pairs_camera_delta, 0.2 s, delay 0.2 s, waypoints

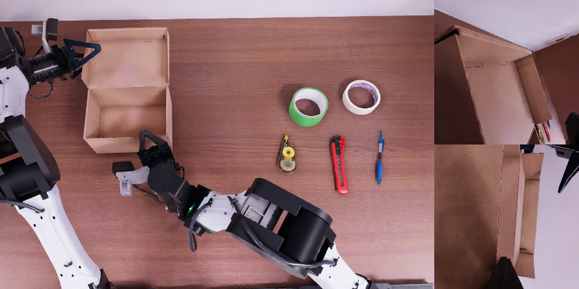R -163 -22 854, -47 -75 46, -6 -50 -87, 0. L -294 -215 896, 84 -38 39, 41 -3 -91, 93. Camera 897, 0 -36 -93

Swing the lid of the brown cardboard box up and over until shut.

R: position x=+6 y=+2 z=+10 rotation rx=-0.6 ry=+1.5 rz=+1.0 | L: position x=+15 y=+10 z=-57 rotation rx=+22.1 ry=-10.6 rz=+11.2 grip=+1
